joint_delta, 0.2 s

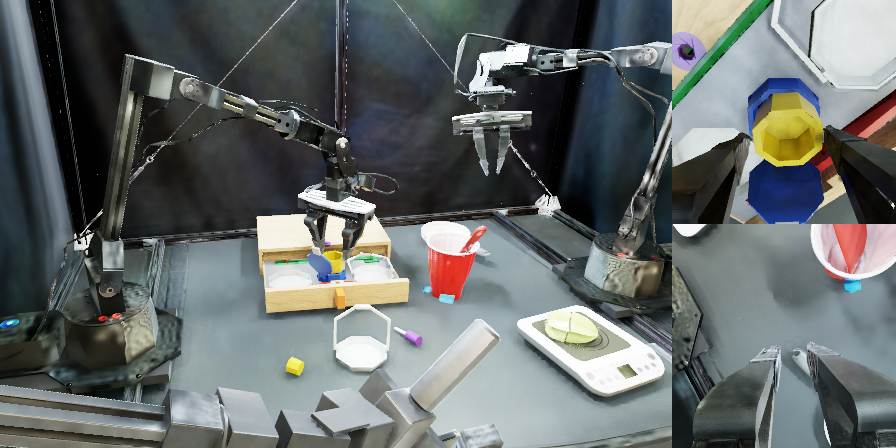R joints -55 -5 13 26 103 -114, 153 -248 226, -51 13 -85, 45 88 -13, 15. L joints 21 17 7 1 63 -25, 146 79 79, 3 -3 -100, -72 -70 0, 45. Camera -745 287 525, 90 -21 -39, -23 -97 1

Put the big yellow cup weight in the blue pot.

R500500500500500500501 L501502500501510500488
